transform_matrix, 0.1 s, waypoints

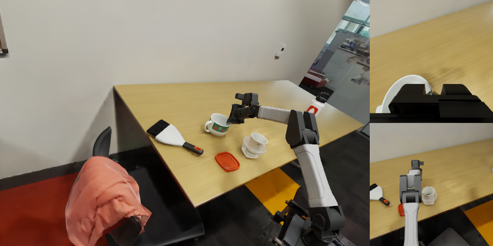R 550 -357 74, 64 -43 -64, -61 -78 -9, 7. Camera 211 638 656, 44 -71 -56, -71 -65 28
matrix: 0.461 -0.613 0.642 0.550 -0.451 -0.785 -0.426 -0.357 0.764 -0.093 -0.638 0.074; gripper: 0.007

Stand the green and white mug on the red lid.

matrix: 0.467 -0.609 0.642 0.552 -0.445 -0.789 -0.425 -0.359 0.765 -0.087 -0.639 0.089; gripper: 0.000
